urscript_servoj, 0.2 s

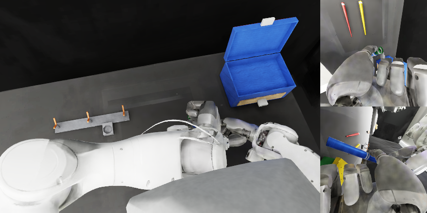R joints 13 -49 61 89 -73 21 7, 368 -139 111, -13 95 -28, -86 4 52, 20, tips -40 -81 196, -37 -107 195, -19 -77 100, 0 -79 94, 19 -84 81. L joints 90 -9 -16 98 -128 45 -33, 417 -94 194, 55 31 -77, 62 -78 12, 18, tips -42 84 194, -39 110 194, -17 76 101, 2 78 95, 22 81 85. Camera 191 52 875, 38 -8 -92, -20 -98 0
servoj([0.2336, -0.8473, 1.0660, 1.5514, -1.2734, 0.3726, 0.1287]) # right
rq_move(201) # right
set_thumb([-0.040, -0.081, 0.196]) # right
set_index([-0.037, -0.107, 0.195]) # right
set_middle([-0.019, -0.077, 0.100]) # right
set_ring([0.000, -0.079, 0.094]) # right
set_little([0.019, -0.084, 0.081]) # right
servoj([1.5633, -0.1629, -0.2868, 1.7122, -2.2287, 0.7860, -0.5825]) # left
rq_move(207) # left
set_thumb([-0.042, 0.084, 0.194]) # left
set_index([-0.039, 0.110, 0.194]) # left
set_middle([-0.017, 0.076, 0.101]) # left
set_ring([0.002, 0.078, 0.095]) # left
set_little([0.022, 0.081, 0.085]) # left

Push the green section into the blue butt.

servoj([0.2336, -0.8465, 1.0666, 1.5519, -1.2749, 0.3737, 0.1291]) # right
rq_move(255) # right
servoj([1.5607, -0.1626, -0.2868, 1.7102, -2.2323, 0.7855, -0.5824]) # left
rq_move(159) # left
set_thumb([-0.045, 0.078, 0.196]) # left
set_index([-0.041, 0.116, 0.197]) # left
